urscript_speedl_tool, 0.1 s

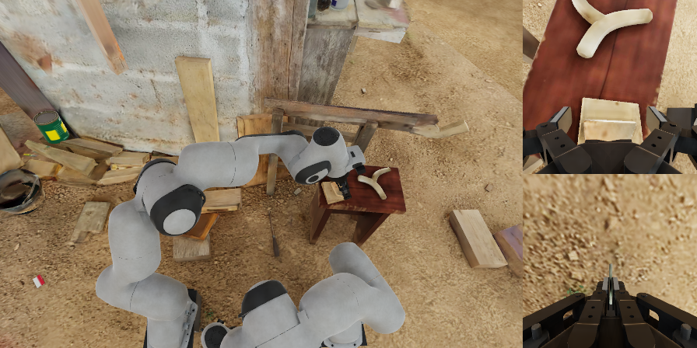R -176 1295 66, -18 98 7, -46 -2 -89, 3. L 309 887 521, 39 92 6, 19 -1 -98, 85. Camera 1376, 1 84 54, 100 -1 0

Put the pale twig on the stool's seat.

speedl(in_tool([0.117, -0.073, -0.227, -0.27, 0.20, -0.61]), a=5) # right
rq_move(255) # right
speedl(in_tool([-0.164, -0.092, -0.117, 0.18, 0.17, -0.39]), a=5) # left
rq_move(45) # left
